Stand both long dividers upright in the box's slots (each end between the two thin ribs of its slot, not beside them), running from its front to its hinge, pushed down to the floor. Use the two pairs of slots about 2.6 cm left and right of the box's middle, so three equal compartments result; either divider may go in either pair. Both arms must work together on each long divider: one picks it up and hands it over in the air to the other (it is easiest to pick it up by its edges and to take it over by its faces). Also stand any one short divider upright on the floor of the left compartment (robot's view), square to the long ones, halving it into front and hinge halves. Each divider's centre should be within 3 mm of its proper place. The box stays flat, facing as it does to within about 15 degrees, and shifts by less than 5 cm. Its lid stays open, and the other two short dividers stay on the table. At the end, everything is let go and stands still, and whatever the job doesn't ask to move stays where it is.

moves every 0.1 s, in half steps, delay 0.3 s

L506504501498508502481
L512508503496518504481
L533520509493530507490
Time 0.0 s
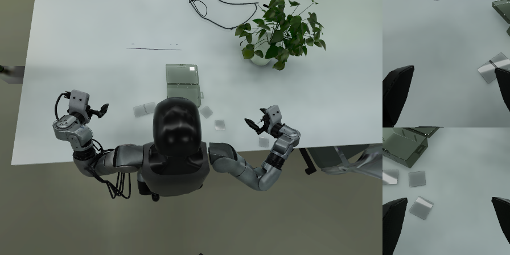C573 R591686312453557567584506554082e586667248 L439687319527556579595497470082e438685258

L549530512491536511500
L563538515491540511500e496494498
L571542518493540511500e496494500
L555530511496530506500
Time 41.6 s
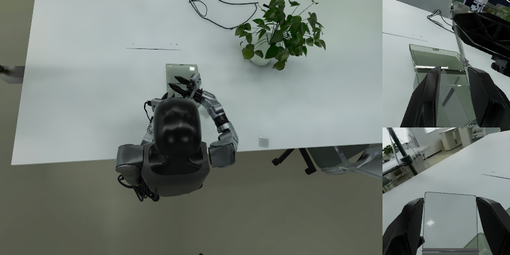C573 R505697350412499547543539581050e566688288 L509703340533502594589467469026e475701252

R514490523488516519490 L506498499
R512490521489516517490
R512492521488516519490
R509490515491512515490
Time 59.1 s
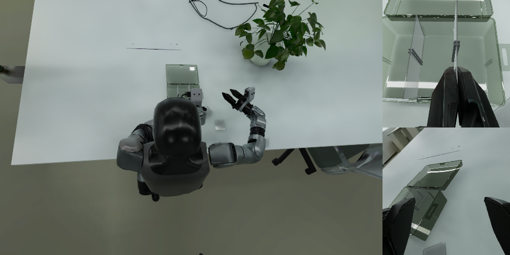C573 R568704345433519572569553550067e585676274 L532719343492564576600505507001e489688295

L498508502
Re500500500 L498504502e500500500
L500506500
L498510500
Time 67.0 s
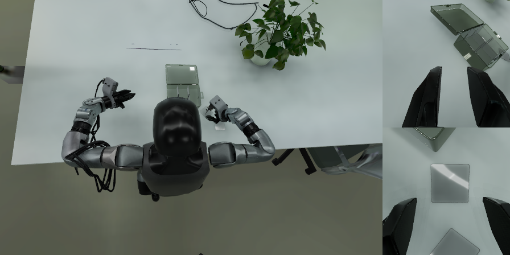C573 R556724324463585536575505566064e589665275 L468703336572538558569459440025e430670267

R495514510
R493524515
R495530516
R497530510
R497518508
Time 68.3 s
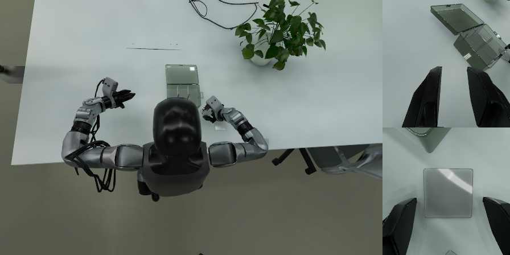C573 R555731327464586536575504566064e586671278 L468703336572538558569459440025e430670267

R498506498
R500506496
R501506494
R501506494
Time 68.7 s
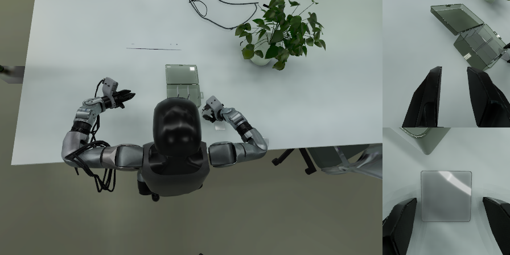C573 R555732328464585537575503566064e586672278 L468703336572538558569459440025e430670267

R501506494
R501506494
R501506494
R501506494498500500460
R501506494498500498460
R501506494496500498460
R503506494496500498460
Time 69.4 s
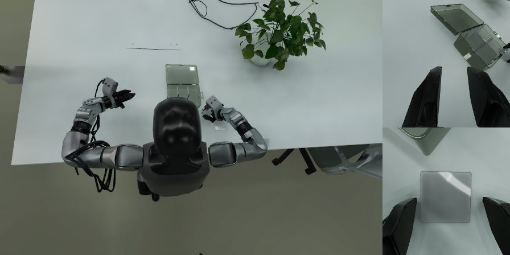C573 R555732328463585538575503567057e586672278 L468703336572538558569459440025e430670267

R501506492496500500460
R503506494498502500460
R503506494
R503506494
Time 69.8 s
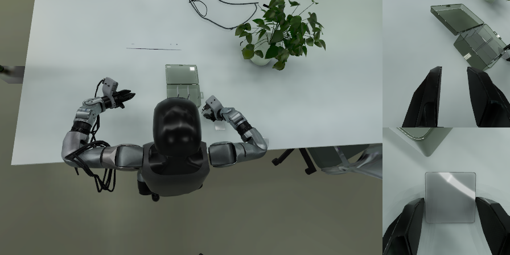C573 R554732329463585537574503567049e586672278 L468703336572538558569459440025e430670267

R501506492
R501506492
R501506492
R501506492
R501506492
R501506492
R504480494 L504500500500504496500
R506454497498500500490 L510498503501506494500
R503432516510496503490 L520498506501508494500
R495420540524492506490 L528500506501510494500
R494426544526492506490 L530502505501512494500
R489428555534490507490 L538500507501512494500
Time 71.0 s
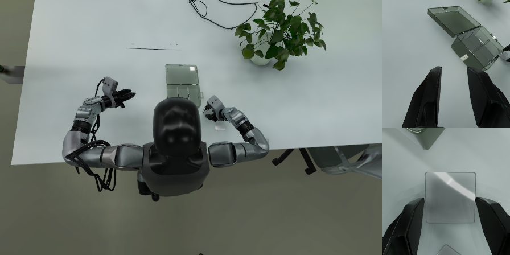C573 R556729328465586537575502567049e587670278 L469702337574535557567458439025e431671268

R489428561540488507490 L543500510501512494500
R492448547530490505490 L534502507498510496500
R492454547532490503490 L532504507498510498500
R484454551536488503490 L540500507500510496500
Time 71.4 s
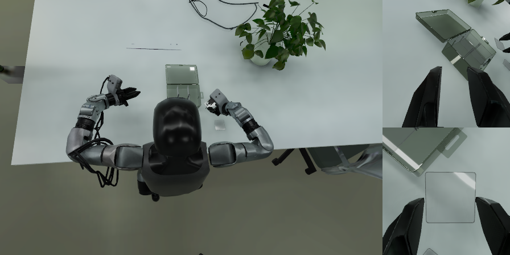C573 R555718335460579547571495570049e589666278 L475701338580531552561456434025e432673271

R471448556544484506490 L551498510501512494500
R463452553546482506490 L551500512501512494500
R454458544546480504490 L551500514501512494500
R446464540546480504490 L551500512501512494500
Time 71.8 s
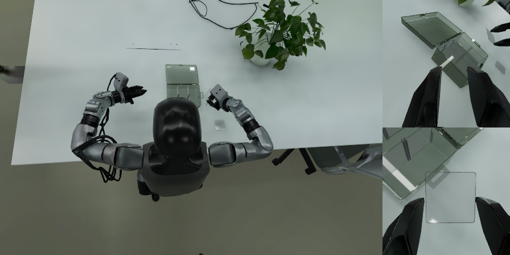C573 R553712342455569557567484573049e588667278 L482700340584527548555454430025e434676276

R439468531544480504490 L553500511501512494500
R434472524544480504490 L553500513500512496500
R424476516544478504490 L553500513500512496500
R419480509544476504490 L553502513500512496500
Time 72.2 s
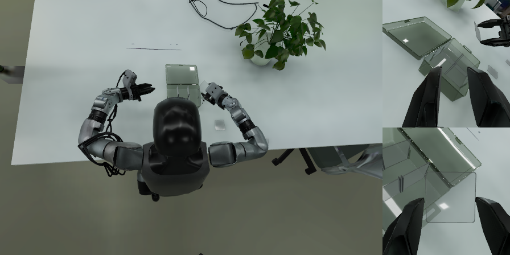C573 R545708350446552566559468574049e586672279 L491699342588522542547452427025e438679281

R420484501540476503490 L549504512500512496500
R428486498534478503490 L543504512502510498500
R438488495528482502490 L535504509502508500500
R460488497520488502490e482520504 L524502504
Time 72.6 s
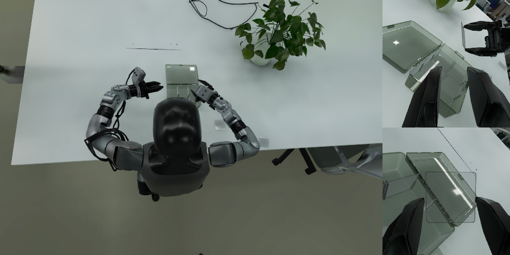C573 R532707352436534568551453572049e581678281 L499698345591518537541450424025e442681286

R466486495516490501490e484516503 L514500501e514508505
R470482497516492503490 L510498501e510508503
R472482498514492503490 L508496501
R472482496514492503490 L504496500
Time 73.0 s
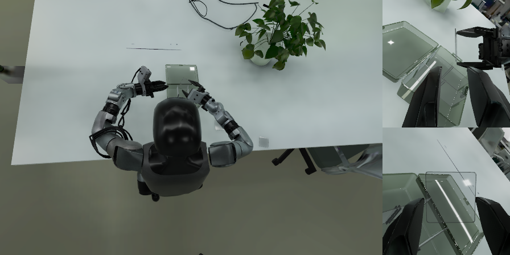C573 R522707352429525566545444570049e577682282 L504699346593517534538449423025e446682289

R476484496512492503490 L506496499
R478484496512492503490 L506496499
R480484498510494505490 L506498499
R480484498510494505490 L504496500
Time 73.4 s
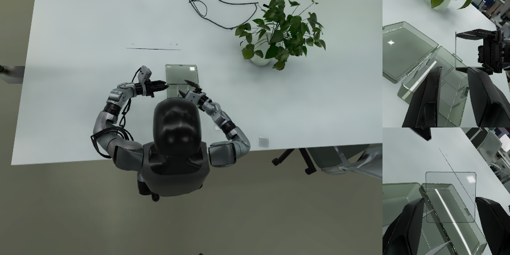C573 R519707351427521564542440568049e576684282 L504699346593517534538450422025e446683290

R480482498510494505490 L504498500
R482484498510494503490
R486484499508496503490
R490484499506498503490
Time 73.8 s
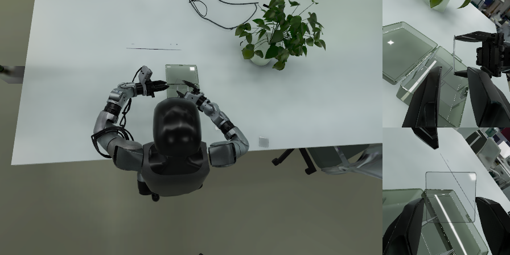C573 R516707350425519563541438567049e575685283 L505699346593517533537450422025e447683290

R492484501
R492484501
R494486501
R494484501
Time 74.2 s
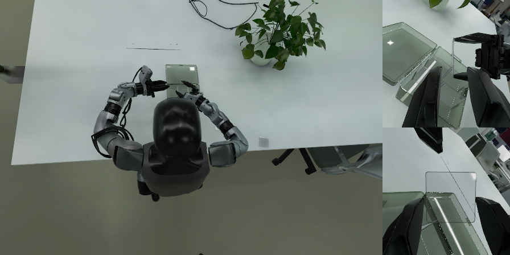C573 R515707350424518562540437566049e574685283 L505699346593517533537450422025e447683290

R494486499
R496490500
R498494502
hold
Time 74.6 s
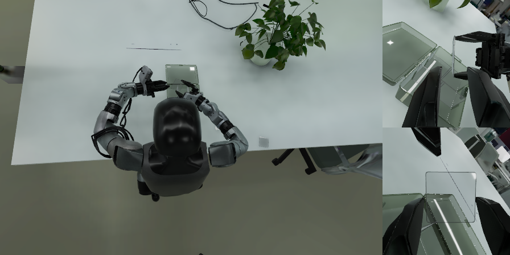C573 R515706350424517562540436566049e574685283 L505699346593517533537450422025e447683290

hold
hold
hold
L512504501
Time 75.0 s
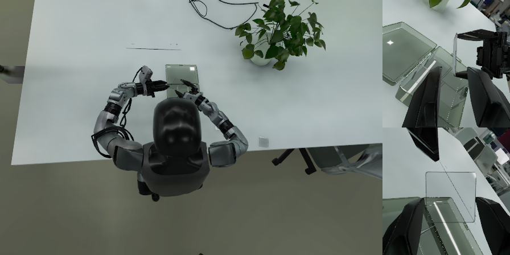C573 R514705350423516562540436566049e574685283 L505699346593517533537450422025e447683290

L522506502502498500500
L524508502
L520506502
L518506502
L514506503
L512504505
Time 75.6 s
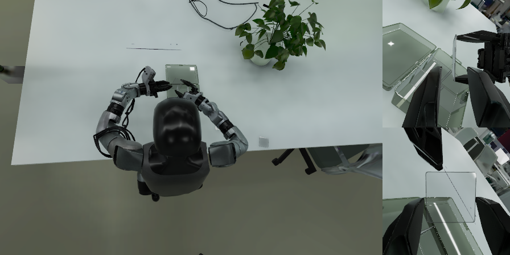C573 R514705350423516562540436566049e574685283 L508700347593517534537451421025e449684290

L510504505
L512504505
L512502505
L506502504
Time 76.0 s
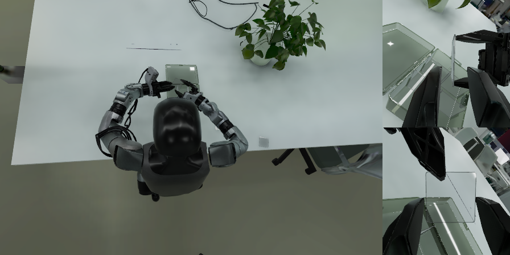C573 R514705350423515562540436566049e574685283 L511700347593517533537451421025e450685291

hold
L500500502502500500475
L502498500502500500475
L502498500500500500488
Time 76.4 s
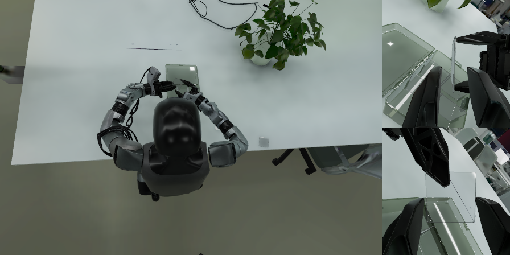C573 R514705350423515562540436566049e574685283 L513701347593517534537451421025e451685292

hold
hold
hold
hold
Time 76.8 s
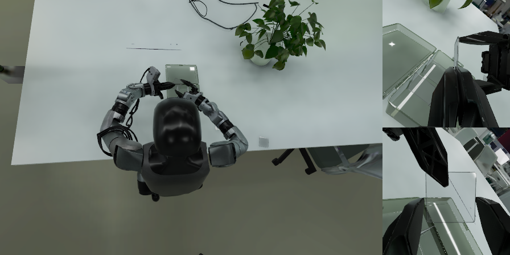C573 R514705350423515562540436565049e574685283 L512701348592517534538451421000e451685292

hold
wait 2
R500500498498500500520
R500500498498500500520
R500500500500500500516
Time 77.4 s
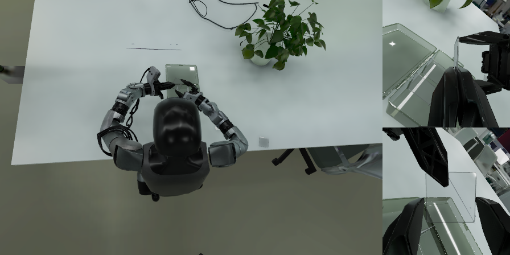C573 R514705350423515562540436565049e574685283 L512701348592518534539451421000e451685292

L496502504
L496502504
L496502504
L496502504
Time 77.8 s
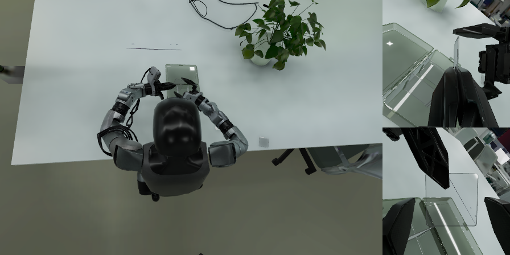C573 R514705350423516562540436566067e574685283 L513701347593517533537451421000e451685292

R523498486 L496504502
R544494474 L498504502
R563490469498502504500 L498502500501504506500
R566484476496502506500 L498504500503506512500
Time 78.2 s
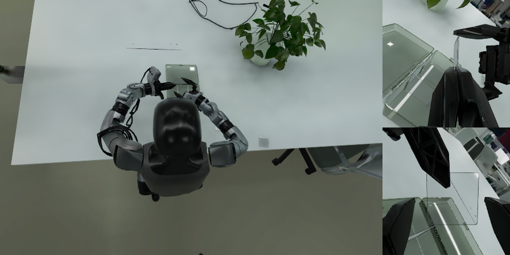C573 R515705350423516562540436566067e575685283 L513700347593517533537451421000e451685292

R568486480496504506500 L500504498505510514500
R571488486493504507500 L500506496504512520500
R577490491491506507500 L498506496506514525500
R581494497487508507500 L497506494506514527500
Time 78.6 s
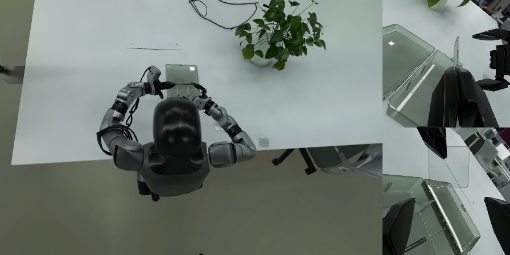C573 R526705345425518563541438567067e581681277 L513700348593519532537453420001e451684293

R582496501487510507500 L499506492506516527500
R584498505485512507500 L501506492506516529500
R584502505486512505500 L501506494506516527500
R586502507484512505500e505494490 L499508494506516527500
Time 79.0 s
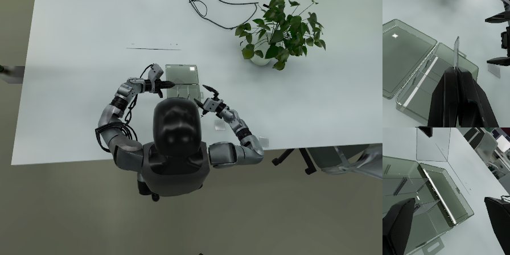C573 R539704343426520564545443569067e585676273 L512701347592530526537461416001e451680296

R590504510483514507500e503498494 L497506494508514529500
R589502512483516507500 L494508496506514529500
R582504509484514505500 L494506496506514527500
R571500510486512505500 L496506498506512523500
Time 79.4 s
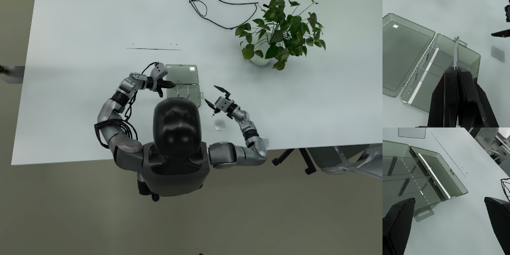C573 R552705344429524566550451571067e587673271 L512702346588543519534470411001e451676299

R561500511488512505500 L494508497504508518500
R553500509490512503500 L494506499505506516500
R546502506490510501500 L496502498503506514500
R534500505492508501500 L498500500503506510500
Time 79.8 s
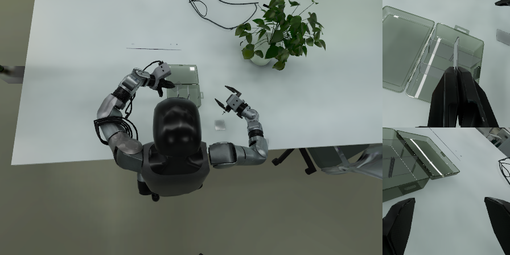C573 R563706344432527568556459572067e587673272 L512703345583554514530477408001e451673302

R524500504496506500500 L496500500506510519500
R516498503 L496502500510516529500
R512498503 L494504496511520537500
R510498501 L493510493509522541500
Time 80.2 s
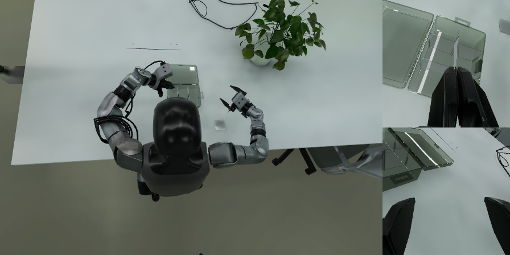C573 R569706345435530569560464572067e587673274 L511704345579561511528481406001e452670303

R510498501 L493512493509522541500
R510498501 L492512495511520541500
R508500501 L488516499509514533500
R506500501 L490516499508512525500
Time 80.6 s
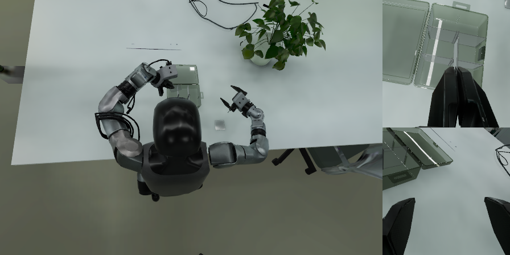C573 R570706346435530570560464571067e587673274 L510704344566575506519491402001e455665306

R504500500 L494514499506510521500
L496510502506510519500
L496506504505506512500
L496502506503502506500
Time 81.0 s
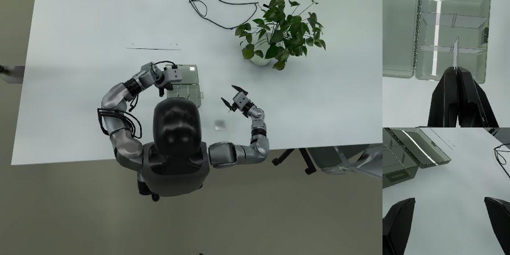C573 R571705346436530570561464571067e587672274 L508707342553585503510498401001e458662308

L497496508
L499496508
L499496508
L499494508
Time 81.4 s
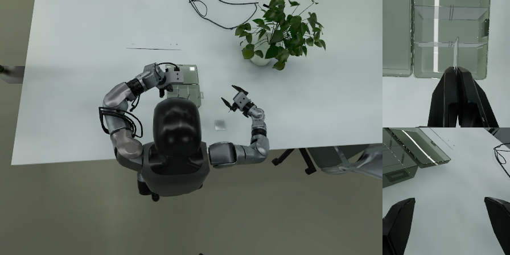C573 R571705346436531570561464571067e587672274 L508709342547588502506499400001e459661309

L499494506
L500496504
hold
hold
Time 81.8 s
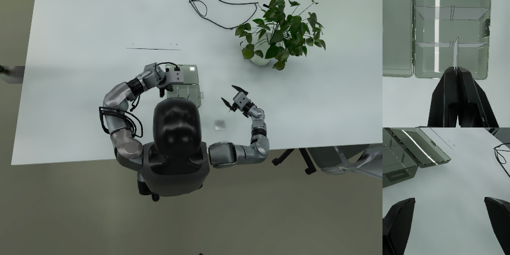C573 R571706346436531570561464571067e587672274 L508708342547588503506500400001e459661309

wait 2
L498500502500498502500
L496502504
L496506504
L498510502
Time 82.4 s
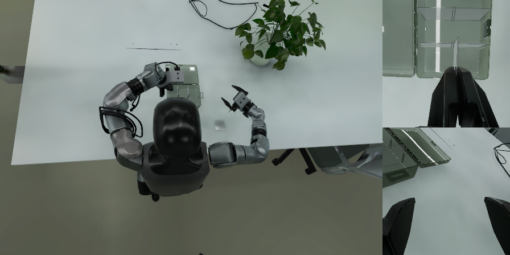C573 R571706346436531570561464571067e587672274 L508708342547588503506501400001e459661309

L500512500
L500514498
L498512498
L498510498
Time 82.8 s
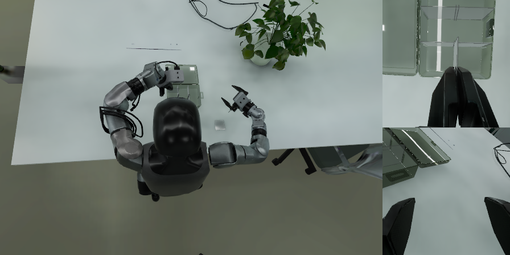C573 R571706346436531570561464571067e587672274 L507708343547588504507501400001e460661309

L498508498
L498508496
L498508496
L498506498
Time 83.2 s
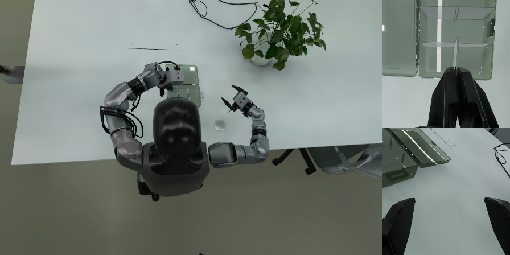C573 R571706346436531570561464571067e587672274 L508709343547588504507501400001e460661309

hold
hold
hold
L500496498498500500500
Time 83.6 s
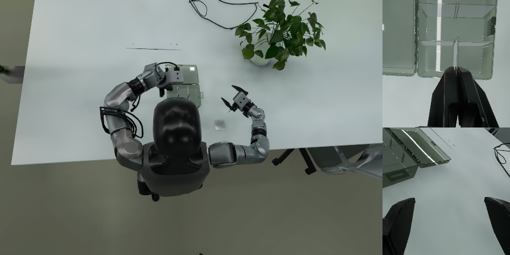C573 R571706346436531570561464571067e587672274 L507710343546589504507501400001e460662309

L498490496
L498494496
L500498498
L506502499
L506506499
L504504498
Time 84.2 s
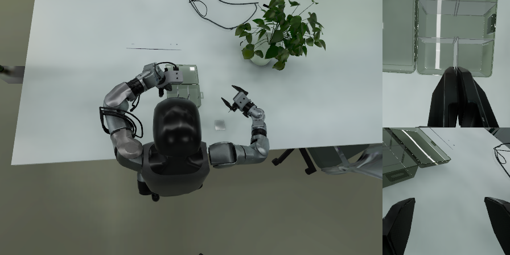C573 R571706346436531570561464571067e587672274 L506710343546589504508500400001e459662309

hold
hold
hold
L502502500
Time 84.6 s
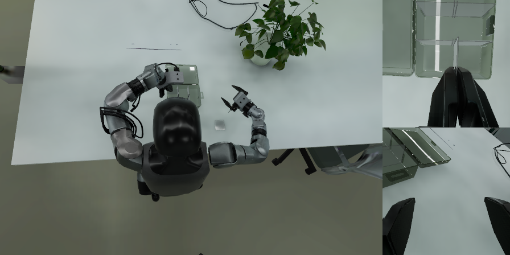C573 R571706346436531570561464571067e587672274 L507710343546589503507500400001e460662309

L504506500
L504510498
L502510498
L502508500
L502508500
L502510500
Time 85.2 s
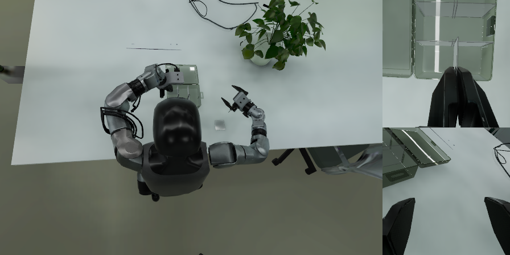C573 R571706346436531570561464571067e587672274 L507711343546589503507500400001e460663309

L502510500
L502508502
L502508502
L502510502
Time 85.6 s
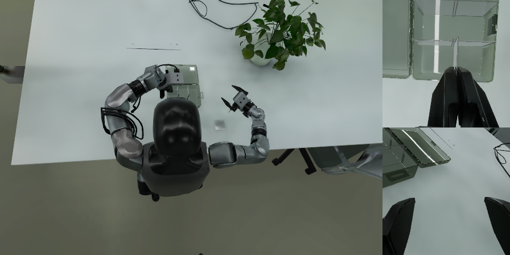C573 R571706346436531570561464571067e587672274 L508713342546589503507499400001e460663309

L502510500
L502510502
L502510502
L502510502
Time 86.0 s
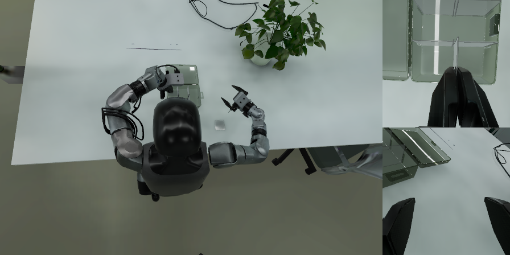C573 R571706346436531570561464571067e587672274 L508714343546588503507499400001e461664309

L502508500
L502508500
L500510500
L500510500
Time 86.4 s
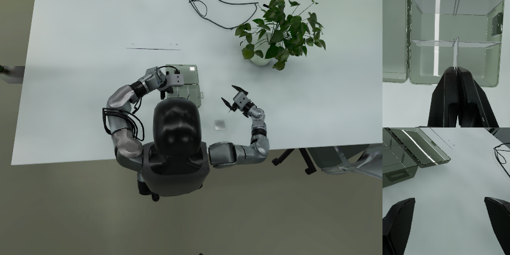C573 R571706346436531570561464571067e587672274 L508716343546588503507499400001e461665309

L500510500
L500508500
L500508500
L500510500
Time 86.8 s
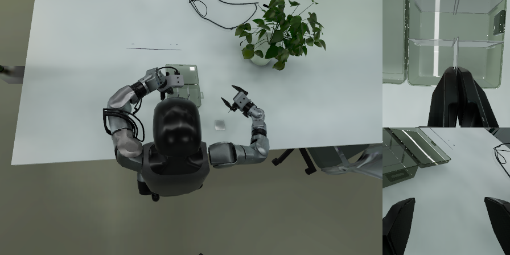C573 R571706346436531570561464571067e587672274 L508718343546588503508499400001e461666309

L500514500
L500514502
L500514502
L498514502
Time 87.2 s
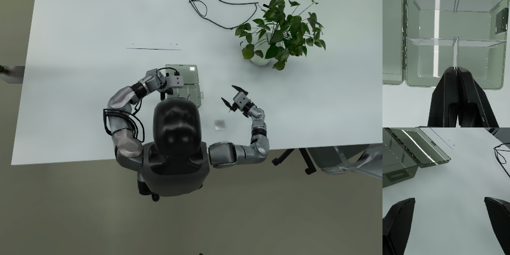C573 R571706346436531570561464571067e587672274 L508719343546588503508499400001e461667308

L498514500
L500514500
L500514500
L500514500
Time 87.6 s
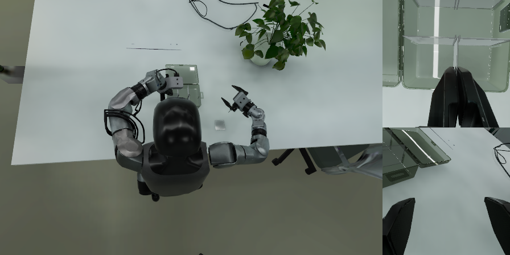C573 R571706346436531570561464571067e587672274 L508722343547588503508499400001e462668308

L500514500
L500514500
L500510500
L500500500
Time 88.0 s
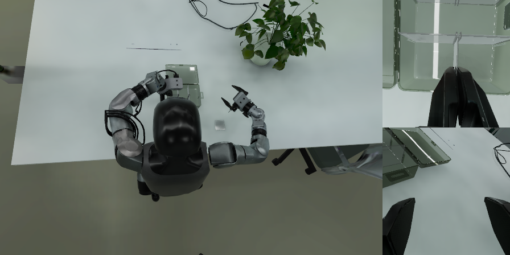C573 R571706346436531570561464571067e587672274 L508724343547588503508499400001e462669308

L500500500
hold
hold
L498500500500500500517
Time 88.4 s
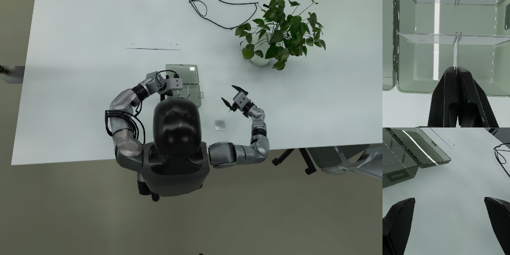C573 R571706346436531570561464571067e587672274 L508724343547588503507500400001e462670308

L500500500500500500517
L500500500500500500512
hold
hold
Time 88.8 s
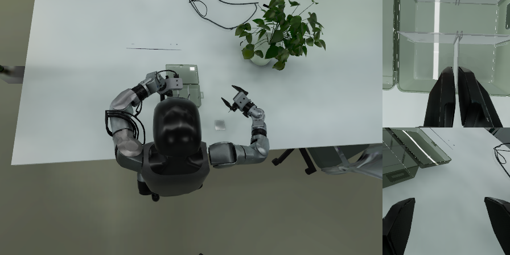C573 R571706346436531570561464571067e587672274 L508724343547588503507500400010e463670308

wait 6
L496482500
L492462499
L490432495
L491416491
L480420480
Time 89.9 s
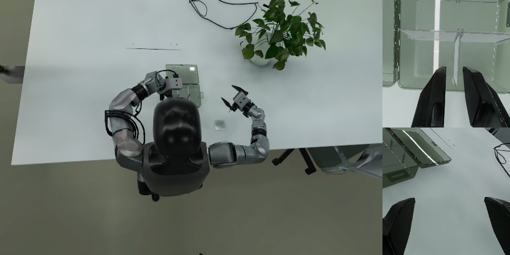C573 R571706346436531570561464571067e587672274 L508724343546589503508500400016e462670308

L472430472
L482456476
L501478486
L508492495
